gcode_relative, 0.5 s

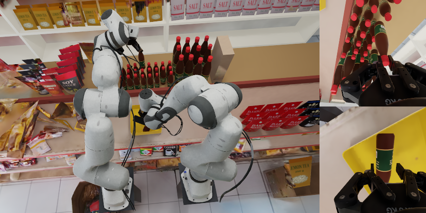R 360 20 60, 0 0 -100, 45 89 0, 55. L 742 43 324, 18 -39 -90, 90 43 0, 19. Camera -161 -16 1234, 47 -3 -88, -8 -100 -1

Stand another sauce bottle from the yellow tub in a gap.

T1 G91 G1 X-1.8 Y0.5 Z-34.2 A0.2 B0.2 C0.1 S54.9
T2 G91 G1 X0.6 Y-0.3 Z-72.5 A0.0 B-0.3 C0.0 S0.1
